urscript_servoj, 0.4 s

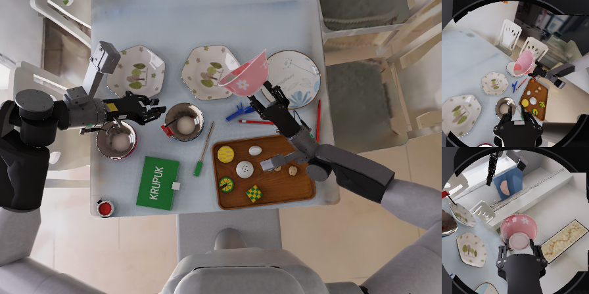R joints 45 59 -93 -102 -10 -11 -52, 455 -88 242, 74 61 29, 13 -55 83, 59. L joints -32 60 19 -107 -48 66 -54, 423 164 280, 23 -72 -66, -79 -53 30, 25. Camera 201 25 1012, 15 -1 -99, -6 -100 0
servoj([0.7774, 1.0339, -1.6221, -1.7785, -0.1828, -0.1875, -0.9118]) # right
rq_move(41) # right
servoj([-0.5579, 1.0408, 0.3290, -1.8754, -0.8321, 1.1598, -0.9370]) # left
rq_move(166) # left

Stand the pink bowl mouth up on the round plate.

servoj([0.7640, 0.9736, -1.6152, -1.7033, -0.2153, -0.2131, -0.9716]) # right
rq_move(189) # right
servoj([-0.8573, 0.7104, 0.5526, -1.6681, -0.8079, 1.1767, -0.9653]) # left
rq_move(168) # left
